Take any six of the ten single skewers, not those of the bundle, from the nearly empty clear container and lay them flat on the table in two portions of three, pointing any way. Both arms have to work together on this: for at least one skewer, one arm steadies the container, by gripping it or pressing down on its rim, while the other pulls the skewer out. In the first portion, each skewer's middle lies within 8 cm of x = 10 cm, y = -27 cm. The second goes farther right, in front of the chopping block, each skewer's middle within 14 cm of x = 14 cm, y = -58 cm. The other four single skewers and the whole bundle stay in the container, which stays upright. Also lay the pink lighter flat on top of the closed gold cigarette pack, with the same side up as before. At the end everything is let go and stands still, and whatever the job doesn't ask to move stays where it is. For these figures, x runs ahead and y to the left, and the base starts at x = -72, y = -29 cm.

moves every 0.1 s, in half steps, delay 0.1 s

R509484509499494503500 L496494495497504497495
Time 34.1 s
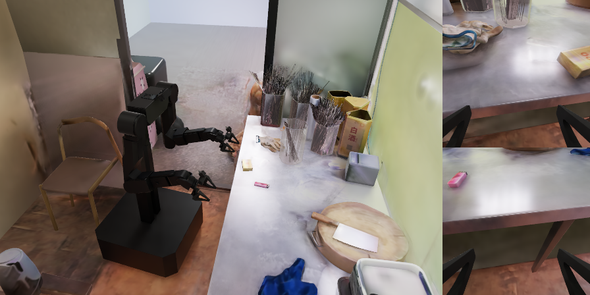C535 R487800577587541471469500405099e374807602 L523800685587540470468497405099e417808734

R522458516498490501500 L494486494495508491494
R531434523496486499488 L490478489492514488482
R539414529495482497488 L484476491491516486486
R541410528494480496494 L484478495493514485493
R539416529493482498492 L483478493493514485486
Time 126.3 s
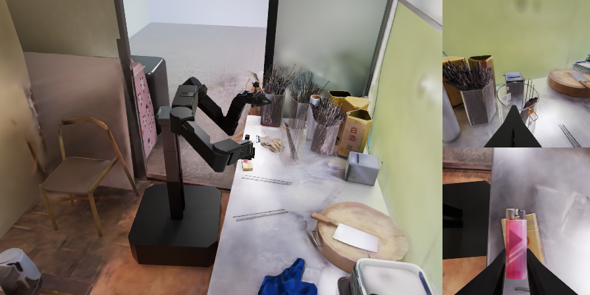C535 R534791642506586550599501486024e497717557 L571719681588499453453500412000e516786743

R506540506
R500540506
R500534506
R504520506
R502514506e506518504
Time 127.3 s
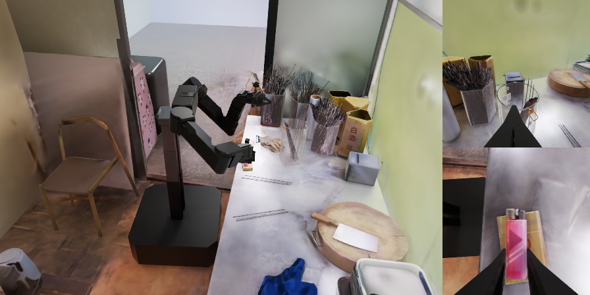C535 R535798642506587549599500488031e499720559 L571719681588499453453500412000e516786743

R502504506
R500504502
hold
hold
R500488500
R500476500
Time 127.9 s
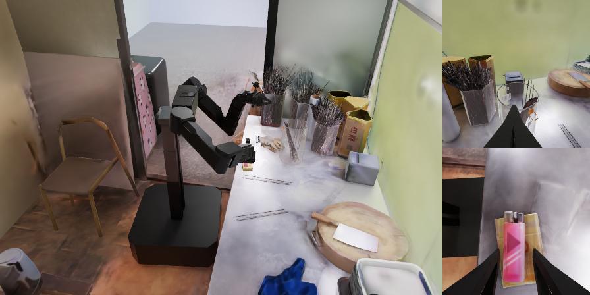C535 R535798643505587549599500489039e499720559 L571719681588499453453500412000e516786743

R500450498
R502430492
R500408474
R495404450
R496402436502504496500e421466457
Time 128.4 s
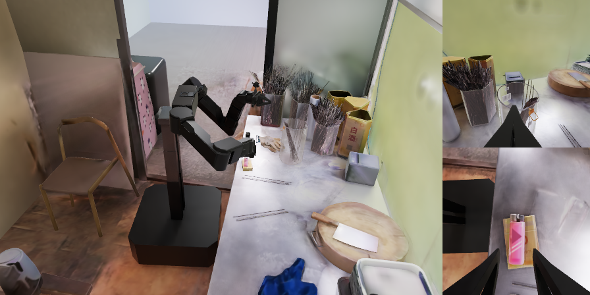C535 R534785640503587549600502490039e496715557 L571719681588499453453500412000e516786743

R496402434502504496500e422472461
R499422448504504496500
R504440458502504496500
R503470476
R505486486
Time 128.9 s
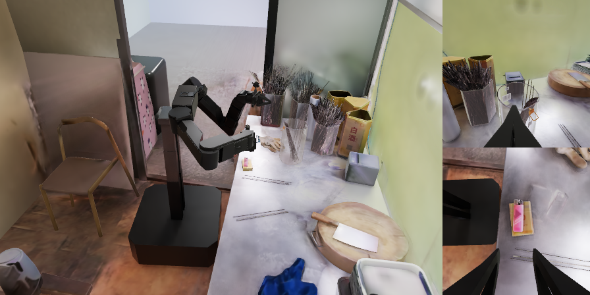C535 R533767630503587549600501491039e483708551 L571719681588499453453500412000e516786743

R502496492
R500496492
R500496492
R500496492
R500496494
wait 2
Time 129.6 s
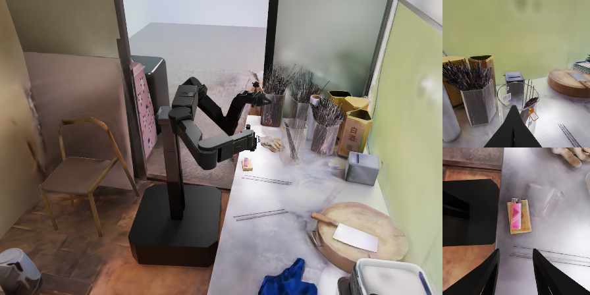C535 R533766628505587550599501489039e482708550 L571719681588499453453500412000e516786743

hold
hold
hold
hold
hold
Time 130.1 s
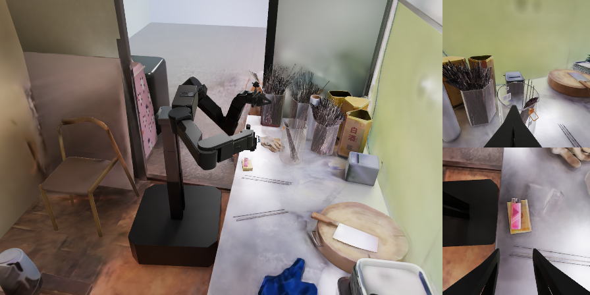C535 R533766628505587550599501489039e481707550 L571719681588499453453500412000e516786743

hold
hold
hold
hold
hold
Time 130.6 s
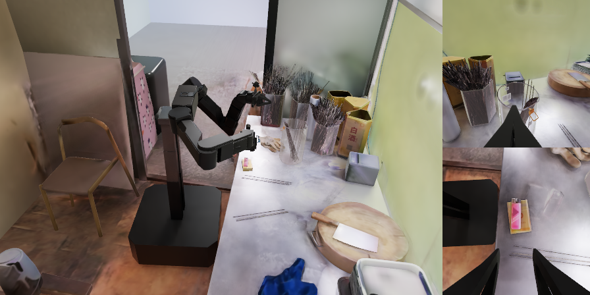C535 R533766628505587550599501489039e481707550 L571719681588499453453500412000e516786743

hold
hold
hold
hold
hold
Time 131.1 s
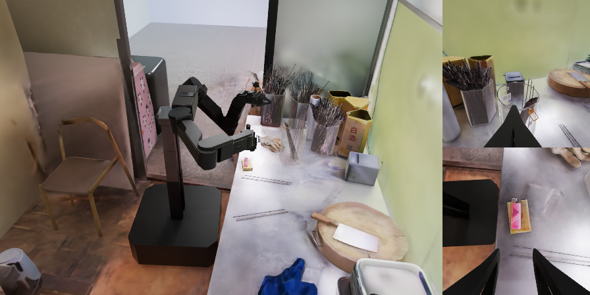C535 R533766628505587550599501489039e481707550 L571719681588499453453500412000e516786743

done
